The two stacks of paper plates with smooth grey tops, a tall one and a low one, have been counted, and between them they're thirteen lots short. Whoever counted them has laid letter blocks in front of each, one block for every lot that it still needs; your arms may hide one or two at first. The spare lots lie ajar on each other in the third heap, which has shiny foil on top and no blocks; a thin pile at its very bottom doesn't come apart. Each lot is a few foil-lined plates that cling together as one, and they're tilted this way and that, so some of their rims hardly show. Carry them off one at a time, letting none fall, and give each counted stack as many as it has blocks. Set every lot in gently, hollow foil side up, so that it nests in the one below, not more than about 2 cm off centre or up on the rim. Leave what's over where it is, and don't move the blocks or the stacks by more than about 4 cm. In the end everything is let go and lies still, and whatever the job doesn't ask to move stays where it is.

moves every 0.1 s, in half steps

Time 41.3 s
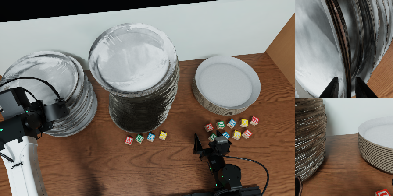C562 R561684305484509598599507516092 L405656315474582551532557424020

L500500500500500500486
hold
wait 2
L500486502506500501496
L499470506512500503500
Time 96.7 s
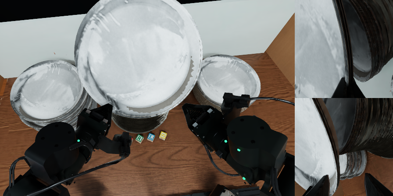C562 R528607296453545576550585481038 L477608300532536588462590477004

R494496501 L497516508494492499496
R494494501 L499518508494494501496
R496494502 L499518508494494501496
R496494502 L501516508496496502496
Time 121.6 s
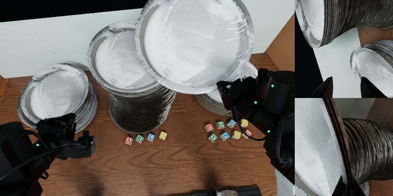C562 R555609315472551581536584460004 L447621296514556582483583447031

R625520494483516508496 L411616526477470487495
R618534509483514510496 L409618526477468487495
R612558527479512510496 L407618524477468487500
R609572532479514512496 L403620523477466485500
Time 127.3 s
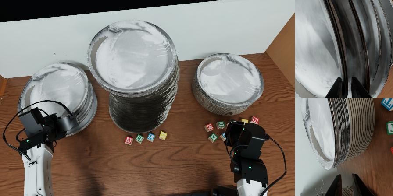C562 R587680314516557580489582444013 L405685318484578561529562428012

hold
L500498500500500500493
L500498500500500500493
hold
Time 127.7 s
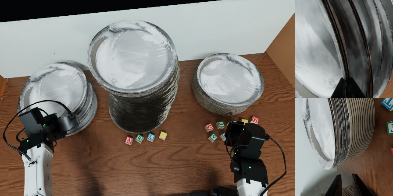C562 R587680314516557580489582444013 L405685319484578561529563428005

hold
hold
hold
L498482496502500504490
L497462494505500509495
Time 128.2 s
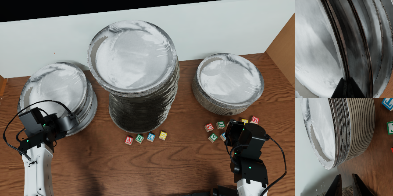C562 R587679314516557581488582444013 L405685319483578561528563428005

L493444491503500510496
L491428491503498512496
L488424499505498513496
L485422506508500515496
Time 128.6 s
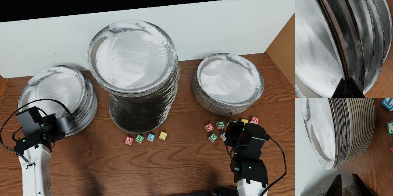C562 R587679314516557581488582444013 L405681316482580557529559425004

L487432511511500513496
L489442511513502513496
L493450511513504511496
L495452509511504511496
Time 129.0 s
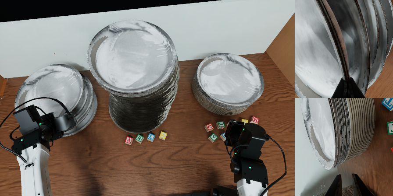C562 R587679314516557581488582444013 L404679316481580557528560425004

L495454509511504509497
L495454509511504509497
L495458509511504509496
L497470506507502507496
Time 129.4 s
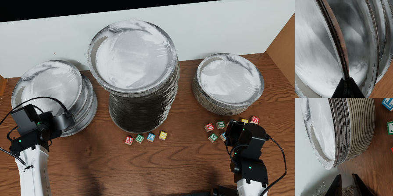C562 R587679314516557581488582444013 L404675316479577560525564427004

L498486504
L498496504
hold
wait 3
L500482500504500500497
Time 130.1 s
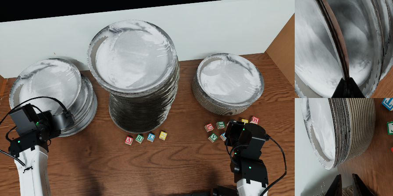C562 R587679314516557581488582444013 L403673317478576561524565428004

L500462496510500503496
L495430487515506506496
L492408479519510508496
L485378472525518511496
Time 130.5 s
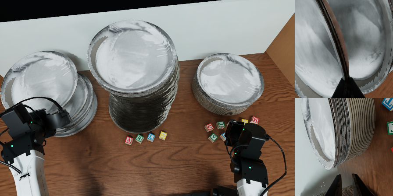C562 R587679314516557581488582444013 L402662315475570567520571432004

L483364468527524511496
L485354468527528511496
L489350473529534511496
R485478494502492498500 L498348478529536511496
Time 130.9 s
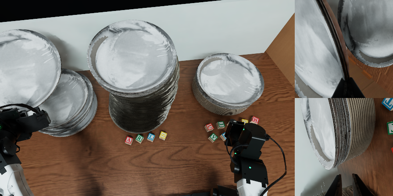C562 R587679313516557581488582444013 L396635309475557578508582443004

R469454488502486496500 L502354482529538511496
R447418484507476493500 L527368489527540509496
R433378488513468489500 L549374489527540509496
R419354487517460488508 L594398490517540506496
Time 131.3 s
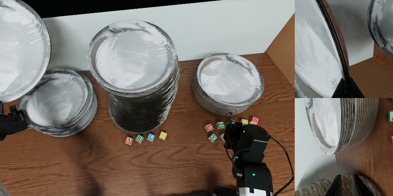C562 R580670310509557582496582443015 L400609304482542589492589456004

R411348482518456486508 L622420492509540505496
R408344478518454486507 L643462498504536504496
R408348476516454486500 L652494507502534504496
R408352476514456485506 L653522503498528504496
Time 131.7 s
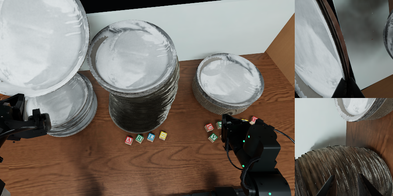C562 R565646305490550586515586452025 L427599303501536593475591466004

R410360478514458485500 L643534502494518503496
R414362476514460485505 L630544507492512503496
R420362477514464485500 L619550517487506505496
R422360477514464485506 L608554524485500506496
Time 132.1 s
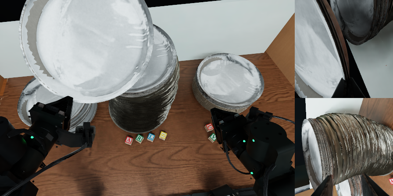C562 R549623301470547583531587462032 L457600301520534592463589475004

R424362477514466485500 L601552529487496509496
R426368482514466485505 L585546532487490511496
R425374484516468486500 L573546534487488511496
R429416506515474488500 L553538532489484509496
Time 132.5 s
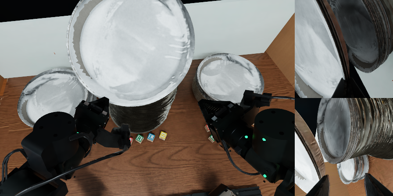C562 R535602297455545577543587475037 L477604303525539589455586475004

R433454527513478489500 L538522520493484505496
R454496535507488491500 L513510511496482500496
R466510532507492495500 L497508510496484500496
R478512516502494496500 L489512511496486500496
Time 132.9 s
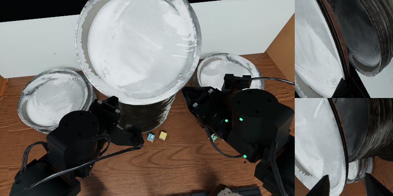C562 R527601304452544576548586481037 L481604304521539590455585474004

R492510501 L495516511494490499496
R499498494 L499518512494494499496
R499498494 L499518510494494499496
R499498494 L501518508494496501496
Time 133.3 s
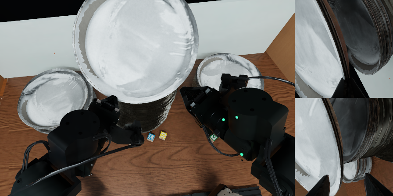C562 R526602305452544576549585481037 L480604304519539590456586472004

R499498494 L499516506
R499498494 L502512504
R498498496 L500508502
R498498496 L500506502
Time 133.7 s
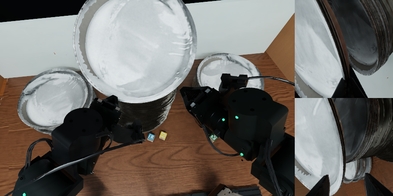C562 R526602305452544576549585481037 L480605305518540590457585470004

R498498496 L500506502
R498498496 L502506502
R500498496 L502506500
R500496498 L502506500
L500506500
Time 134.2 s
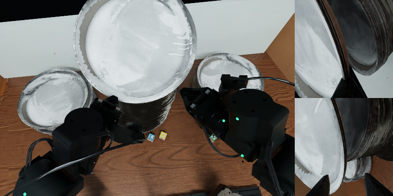C562 R526602304452544575549585481037 L480606305518541589456585470004

L500504500
hold
hold
hold
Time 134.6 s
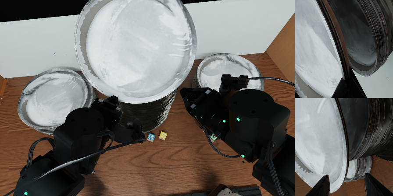C562 R526602304451544575549585482037 L480606305518541589456585470004

R494512521
R487524541498500502500
R480536550
R479542548
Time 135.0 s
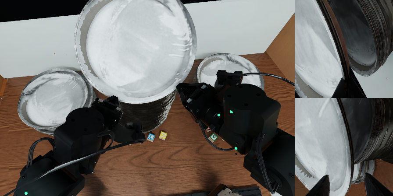C562 R524603308451542576547586483037 L480606305518541589456585470004

R479534540
R479530540
R484528534
R489526529
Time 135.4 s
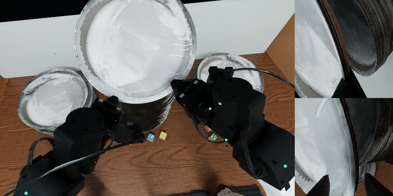C562 R521605312450542575548586483037 L480606305518541589456585470004

R496522522
R498520520
R498518518
R498520518
R498520518
R498518518
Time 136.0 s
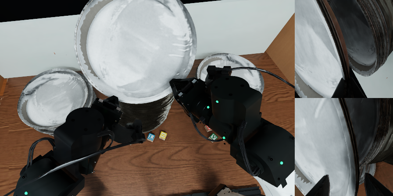C562 R521605313450543575548586483037 L480606305518541589456584470004

R498516514
R499510508
R500504504
hold
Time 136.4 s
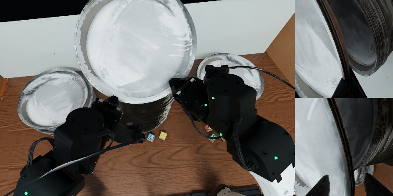C562 R521607314451545575548585481037 L480606305518541589456584470004

hold
R500500500500500500468
R500500500502502500468
R500500500500500500487
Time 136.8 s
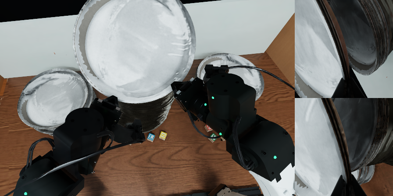C562 R520607315451544575548586481005 L480606305517541590456585470004

hold
hold
hold
R502500498502500498506
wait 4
R502500498502500498490 L502500500500502500528
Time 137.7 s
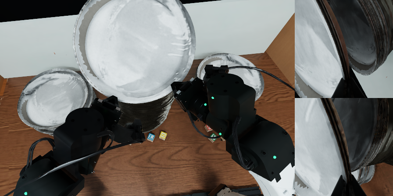C562 R520607315451544575547586481005 L480606305518542589456584470009

L502498500500500500528
L500496502502498500519
R502492498 L498496502
R502492498 L496496504
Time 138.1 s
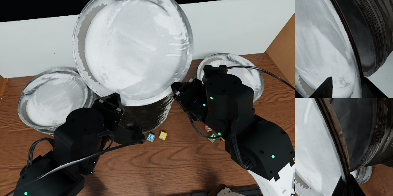C562 R520608315451545575550585482004 L480607305519542589455584470032

R502492498 L496496504
R502492498 L498496502
R502492498 L494488485
R502492498 L490482467
R502492498 L484470444
R502492498 L480462431502496496500
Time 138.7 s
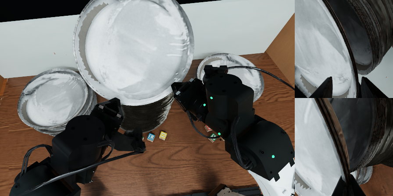C562 R521608315452545575549585481004 L481605299519543588453583470032

R520492502 L455472431499486490500
R538494506 L435492436493474487500
R566494507496506504496 L411536470488464485500
R578500503492508503496 L399568505486458480500
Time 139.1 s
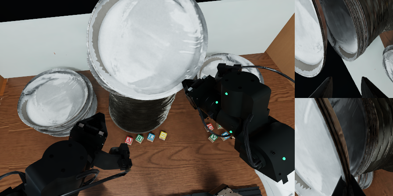C562 R530608317457545578546585476004 L469605290510545589461584462032

R596502503487512505496 L395602522478458481500
R608492504487516507496 L409620526472466483500
R620490505487518509496 L420626529470474481500
R619496515487518509496 L424626528470476479500
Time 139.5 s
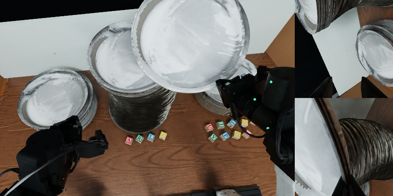C562 R554608317472552581536584459004 L448623295489554583481581445032

R617518529483518510496 L425624526472480479505
R615532537481516510496 L425622526474480479505
R612546543483516510496 L425622526474480479500
R610554546485518510496 L423622526474478479500
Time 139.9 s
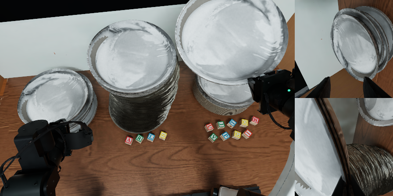C562 R578613321486559579522580444004 L431641299478565573500575434036

R597580547483520510496 L418624527474476479500
R592606555479522512496 L414628529472474479500
R570634554474526513496 L420626527472474479500
R557646549474530513496 L426624528474474479500
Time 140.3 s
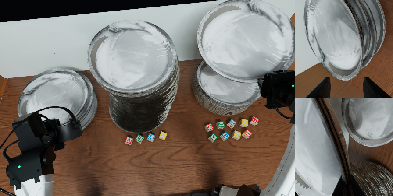C562 R593629330494566575510575435004 L415659304472575560518566427036

R530656540474534513496 L447614528480478480500
R509654529477536511496 L463604526482478482500
R489650529479536510496 L480586520488486485500
R485650528479538510496 L484572514491490489500
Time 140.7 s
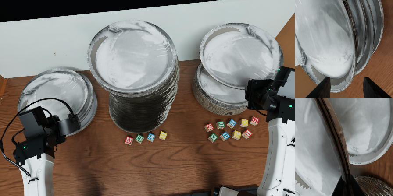C562 R594654336503573568496568427004 L409672309472580553527560425036

R493646525479536508496 L490550503493492493500
R500642522481532506496 L494536497493494493500
R506632517485522504496 L495526493494494495500
R505628509485512504496 L495524493494496495500
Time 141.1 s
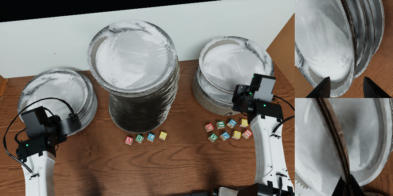C562 R594673340511577563483564425004 L409675310472580553528559425036

R502604498488506503496 L495526493494496495500
R496584498490502503496 L497524494494496495500
R494558497492500501496 L497520494494496495500
R492540499492498501496 L498512496
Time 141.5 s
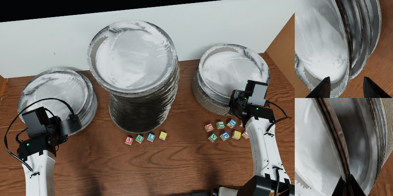C562 R595682340512578562481563425004 L408677310472582551530558424036

R492532499492496501496 L498506498
R492528499492496501496 L500504498
R492528499492496501496 L500504498
R492528501494496501496
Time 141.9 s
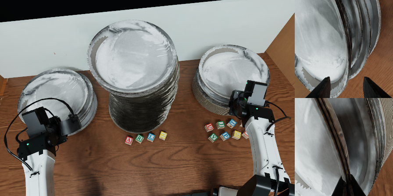C562 R595683340512578561481562424004 L408678309472582550531557424036

R492526499494498501496
R494516499
R496506500
hold
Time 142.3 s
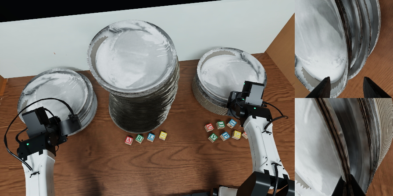C562 R594686340511580560481560423004 L408678309472582550531557424036

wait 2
R504504496
R511510495
R510512497
R508508499
